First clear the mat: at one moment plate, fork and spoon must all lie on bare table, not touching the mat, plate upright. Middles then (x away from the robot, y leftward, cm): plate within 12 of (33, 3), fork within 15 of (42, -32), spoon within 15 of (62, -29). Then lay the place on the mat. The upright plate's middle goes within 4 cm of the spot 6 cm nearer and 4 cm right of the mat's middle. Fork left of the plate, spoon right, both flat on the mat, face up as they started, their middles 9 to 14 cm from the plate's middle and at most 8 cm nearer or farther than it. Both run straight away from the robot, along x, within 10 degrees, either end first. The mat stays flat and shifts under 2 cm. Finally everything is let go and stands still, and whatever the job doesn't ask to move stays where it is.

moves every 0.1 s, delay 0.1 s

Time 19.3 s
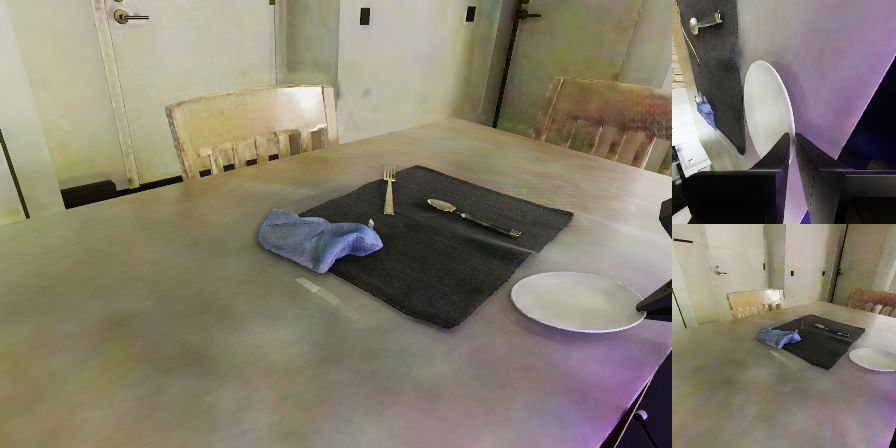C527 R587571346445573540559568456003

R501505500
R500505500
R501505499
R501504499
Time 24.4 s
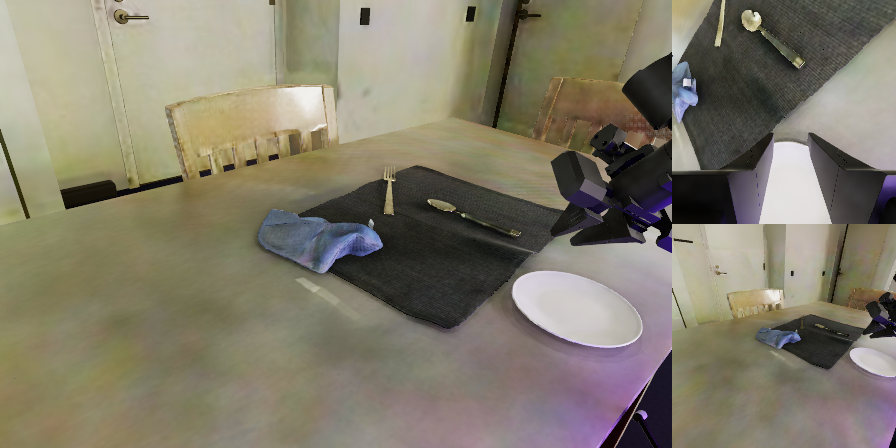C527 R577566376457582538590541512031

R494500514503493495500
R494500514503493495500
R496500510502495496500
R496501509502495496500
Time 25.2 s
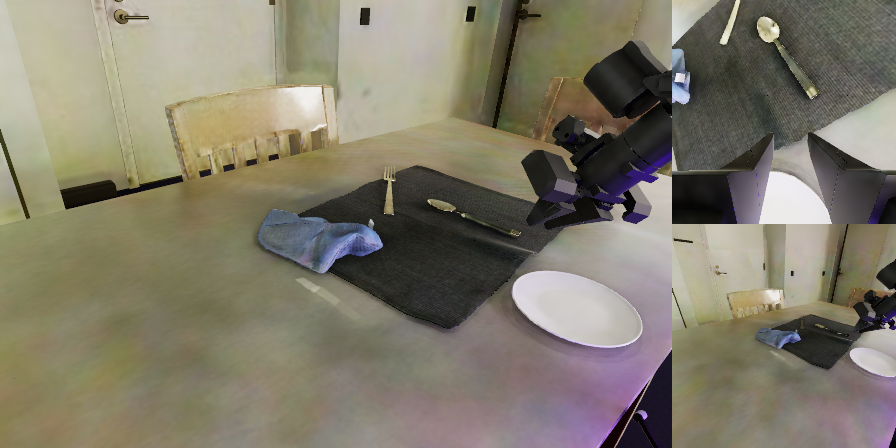C527 R572566386460584536590529532031

R495501510502495496500
R495501511502494496500
R494502513502492495500
R494502513503492495500
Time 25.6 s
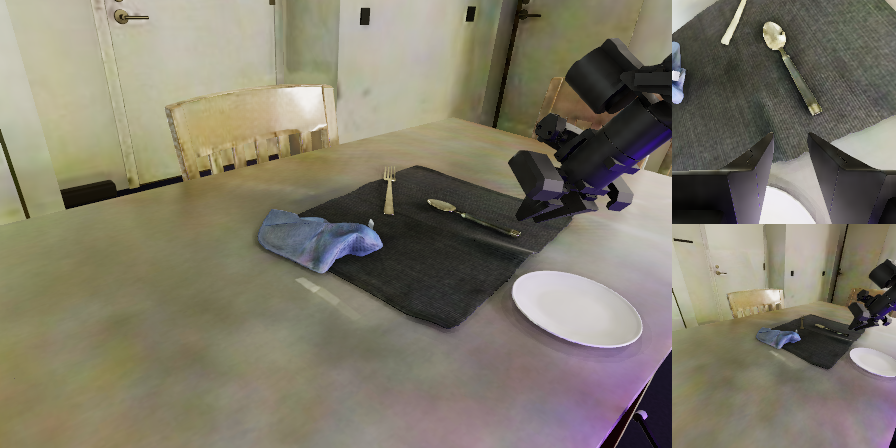C527 R570566391462585535588523541031

R495501510502494497500
R495501509502494497500
R495502511502493495500
R494502513503492495500
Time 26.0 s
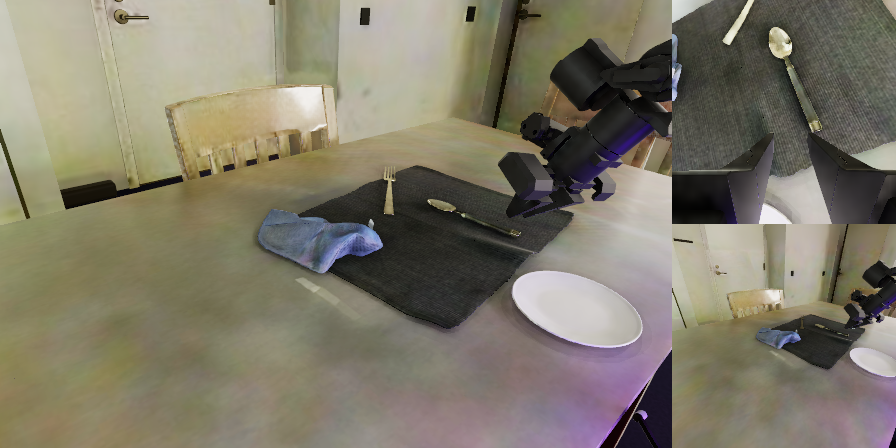C527 R568567395463586534585518549031

R495502514503493495500
R496502509502495497500
R496502509502495497500
R496503510501494497500
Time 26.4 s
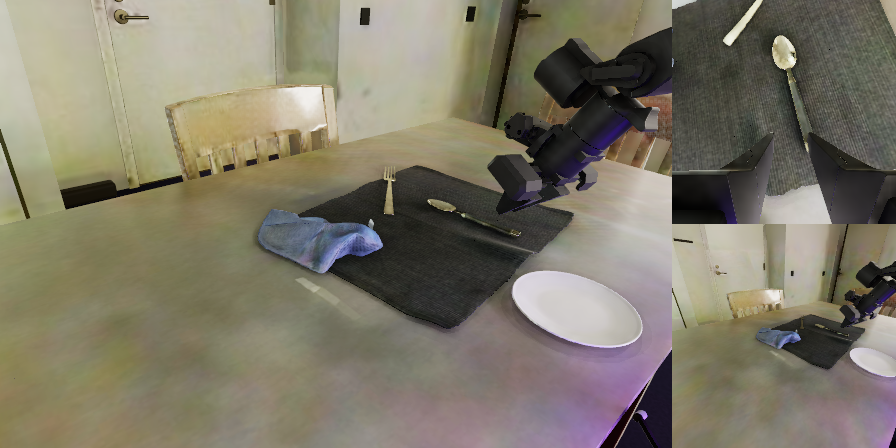C527 R566568399464587534582512557031

R495502511502494496500
R495502509502494497500
R496502508502495497500
R498502508501496497500
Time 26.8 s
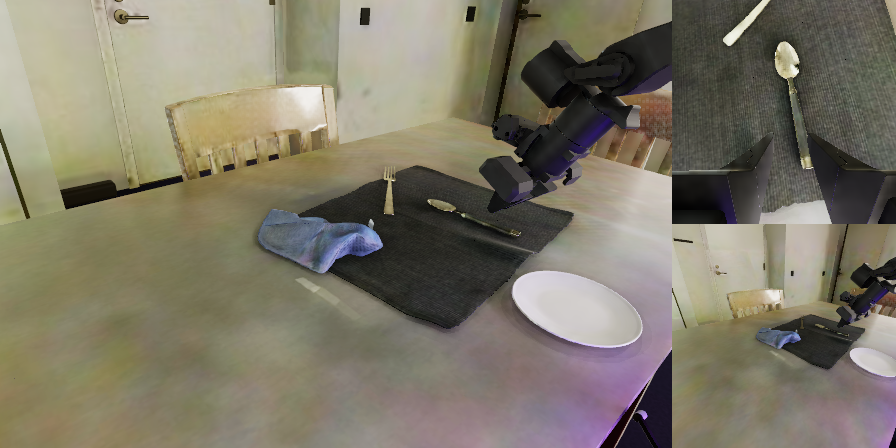C527 R564569403465588533577507564031

R497502507501497498500
R497502506501497499500
R498502505501497499500
R498502505
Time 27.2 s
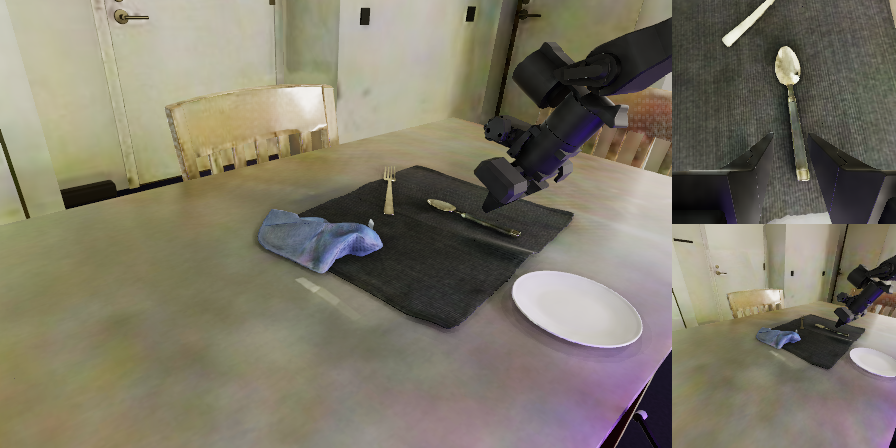C527 R563569406465588532574505567031

R499502505500498498500
R498502504
R497502503500498499500
R498502503
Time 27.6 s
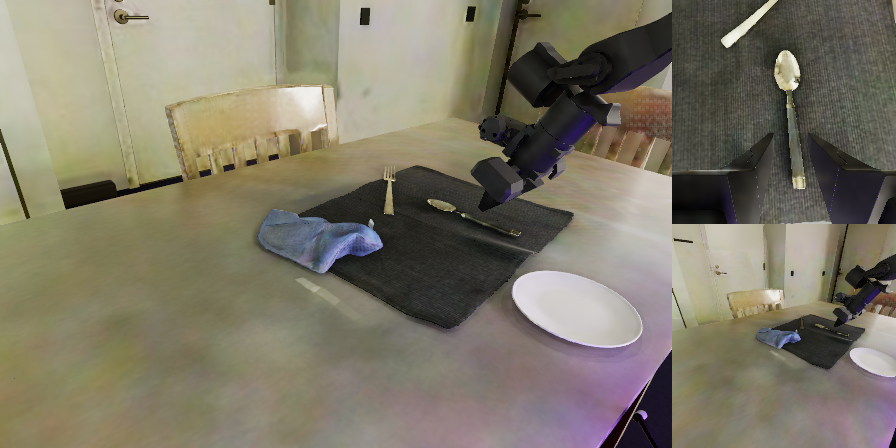C527 R563570407466589531572503569031

R498500504501498499500
R499503504
R498501505501498499500
R497501504
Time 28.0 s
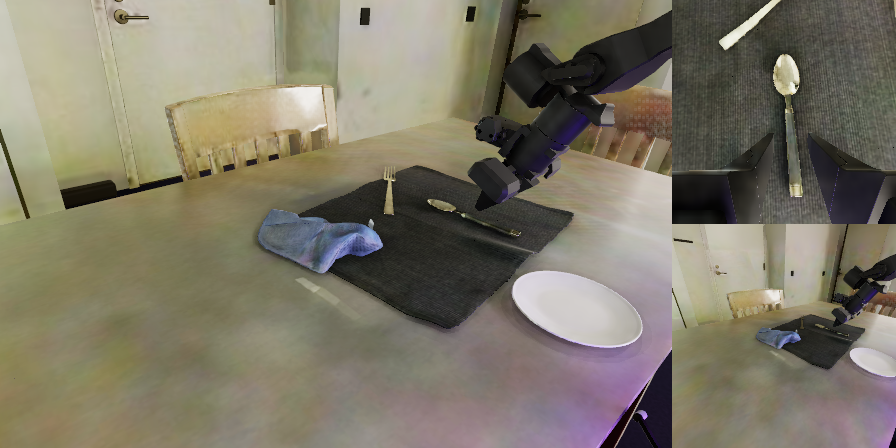C527 R562571409466589531571502570031

R498502503501498499500
R498502503
R499502502500499499500
R499500502
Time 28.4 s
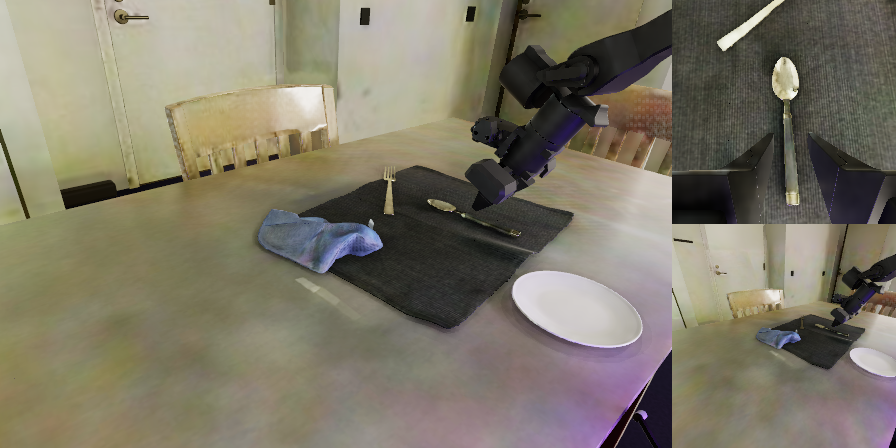C527 R561571410466589531570501572031

hold
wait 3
R499502500
R498503501
R499505502500499499500
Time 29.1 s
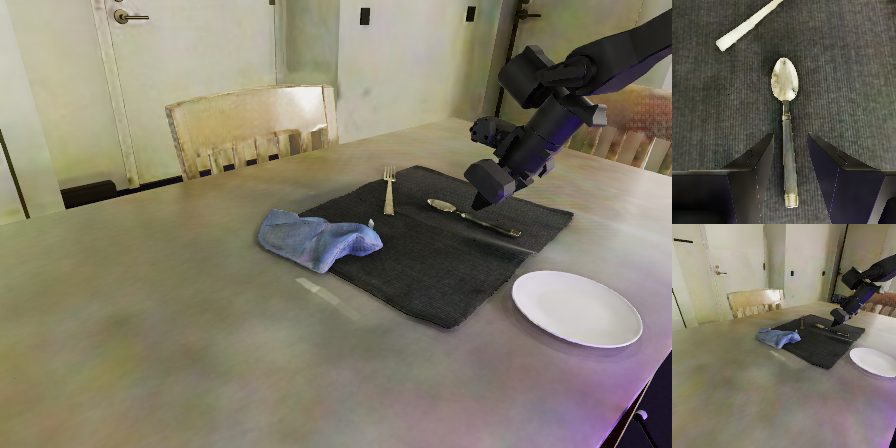C527 R561572411466589531569501572031

R499504503
R500504502500498500500
R500504501
R499504501
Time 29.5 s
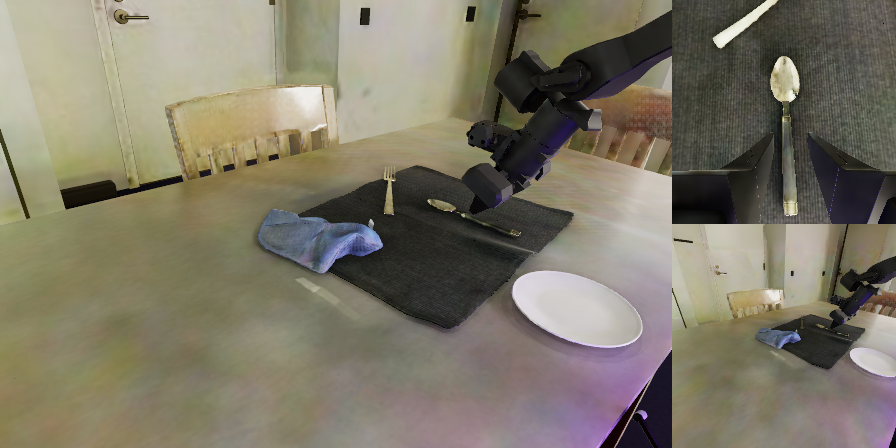C527 R561574411466589530568501574031

R499504501
R500502502
R501503501
R501504501
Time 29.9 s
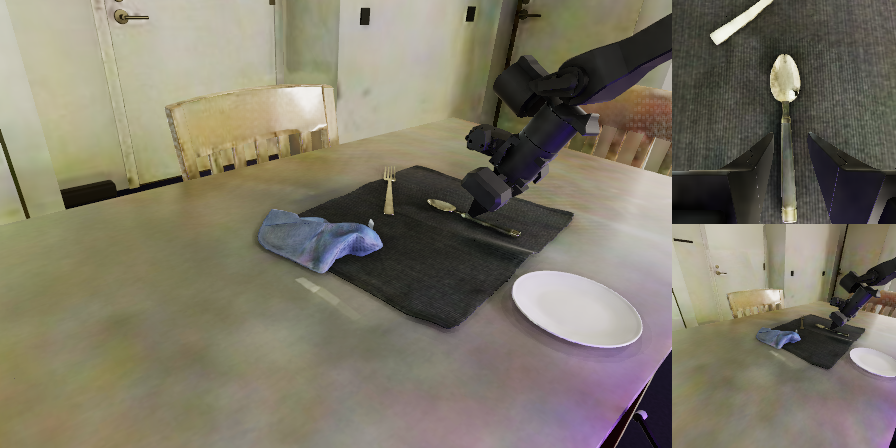C527 R560575412466589530568501574031

R500505500
R500505499
R500505499
R500505499
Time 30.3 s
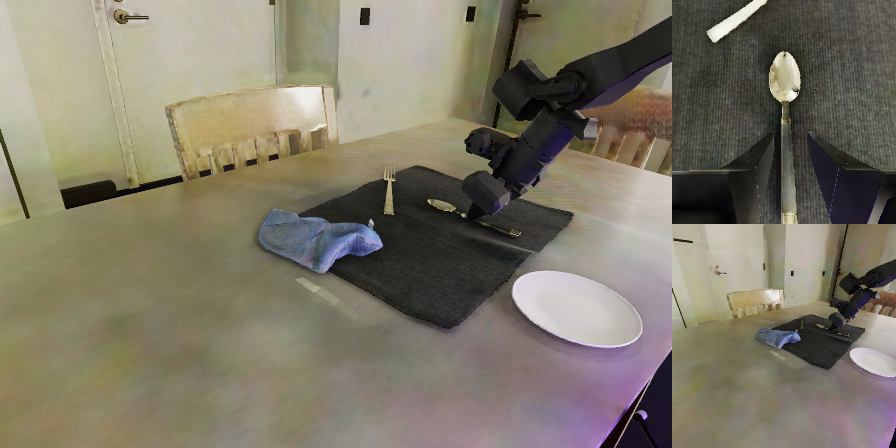C527 R560576412466589530568501574031

R501505500
R501505500
R500504500
R500504500
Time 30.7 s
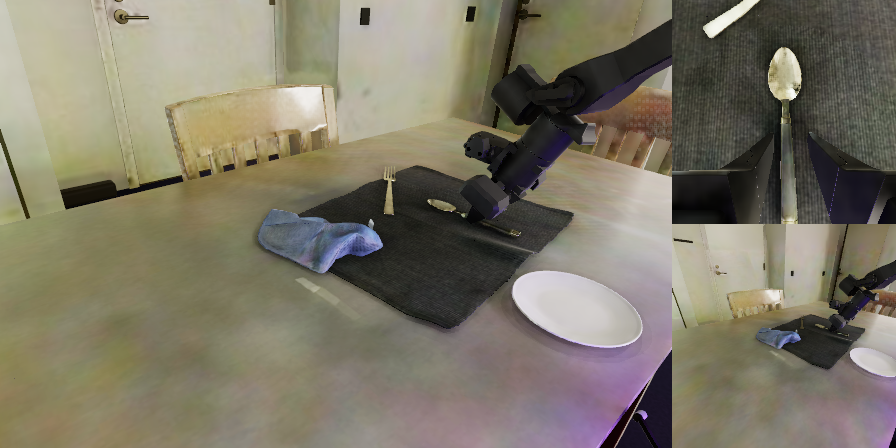C527 R560578412466589531568501574031

R500500500
R500500500
hold
hold
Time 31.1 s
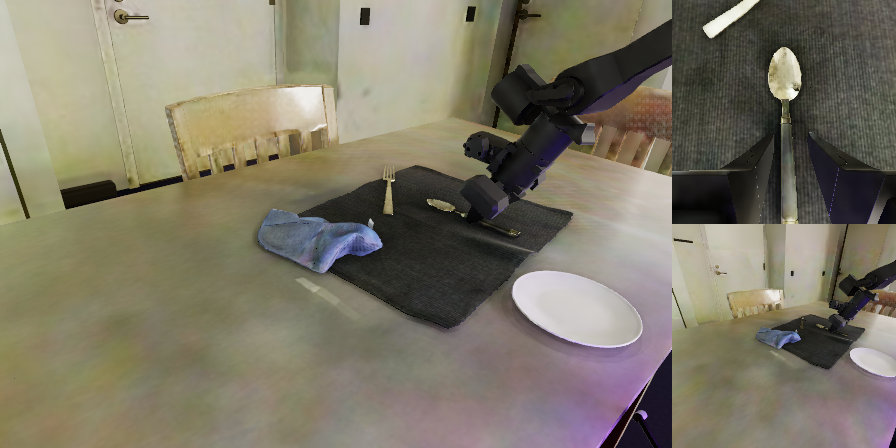C527 R560578412466589531568501574031

R501500499
R500498500
hold
hold
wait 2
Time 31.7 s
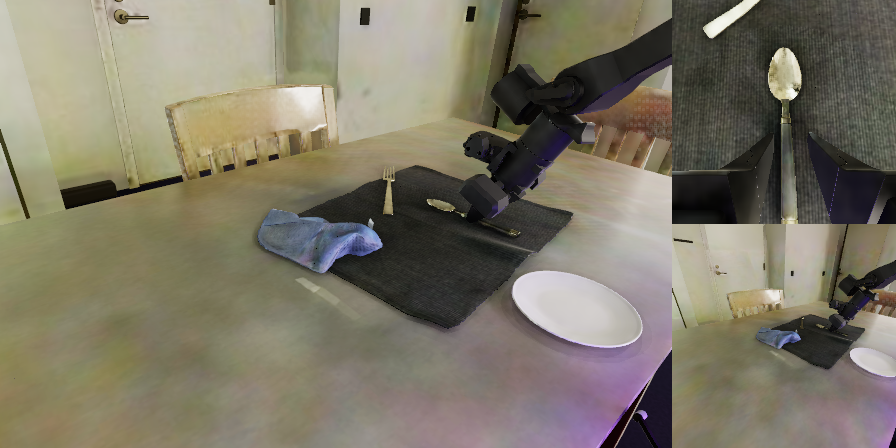C527 R560577412466589530568501574031

R501501500500500500469
R500501499500500500469
R501500500500500500484
R500500499500500500491
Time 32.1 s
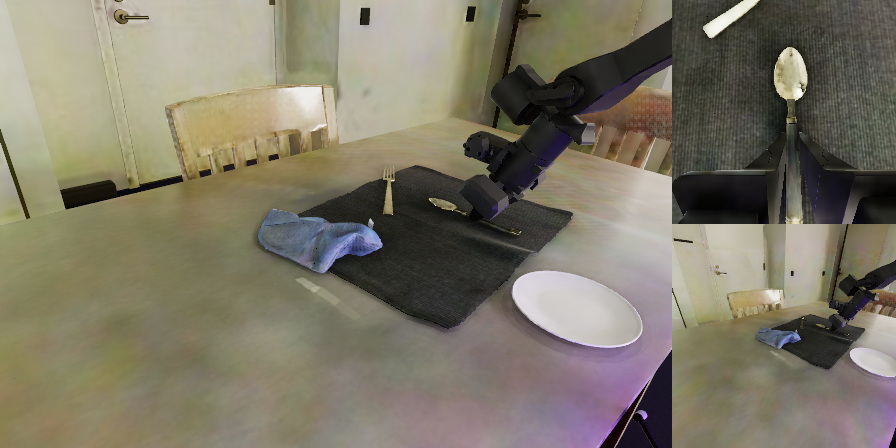C527 R560578412466589530568501574009

R500500500500500500491
R500500500500500500491
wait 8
R502487500
R504474501
R508478504
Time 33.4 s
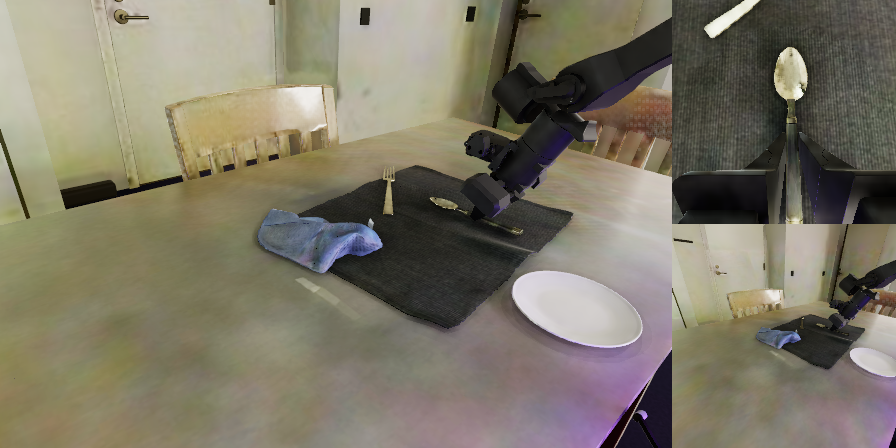C527 R561574412466589530568501573009

R510488507
R512496507500501500491
R512495508
R512496507
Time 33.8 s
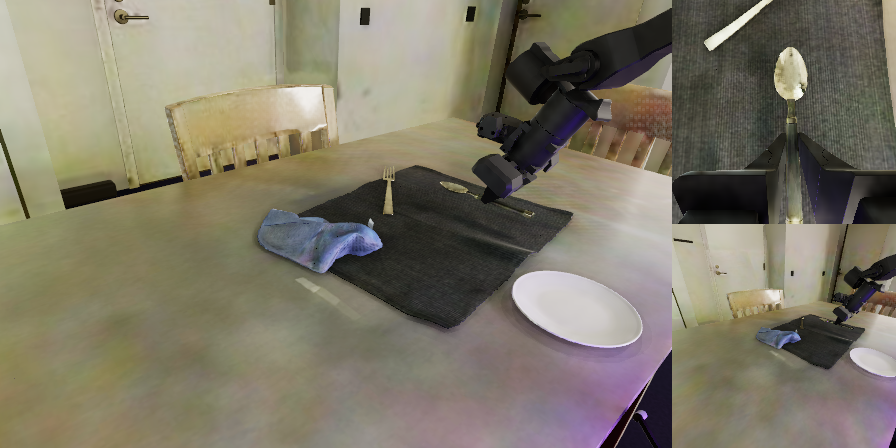C527 R566570415466589531569501572009

R512493508500501500491
R512495507
R512496507
R512499507501501500491
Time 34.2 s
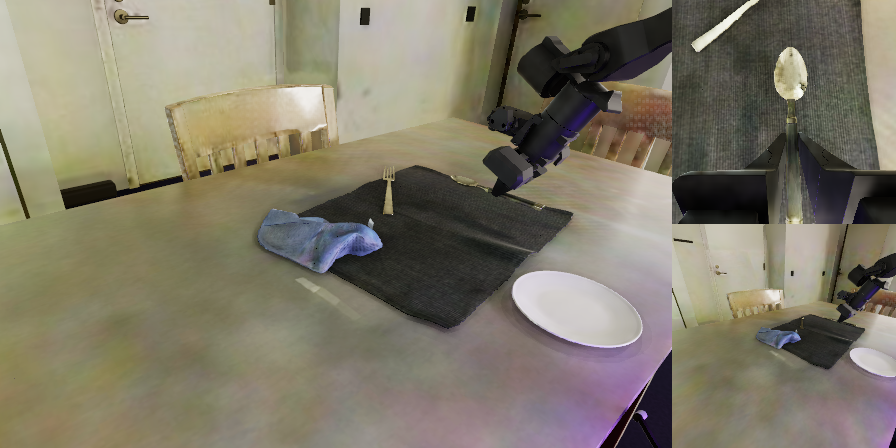C527 R570568417467589531569501572009

R513499507
R512500507
R512499508500501500491
R513500508
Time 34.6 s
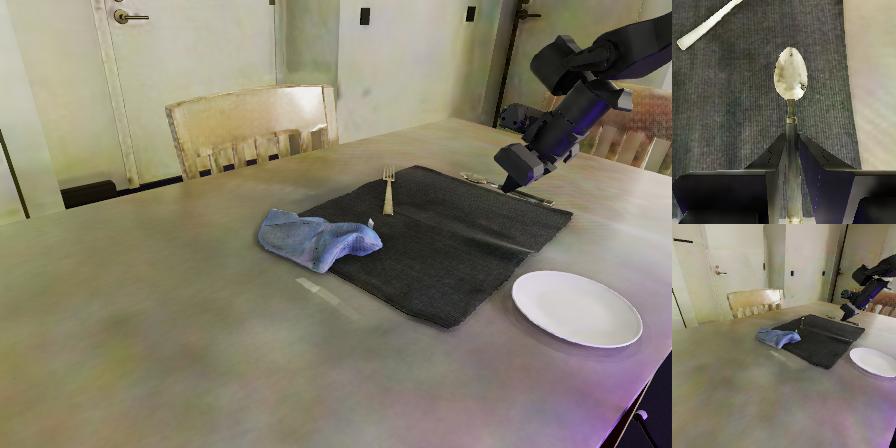C527 R575568420467589532570501571009

R513499508
R512499507500501500491
R512499507
R512499507
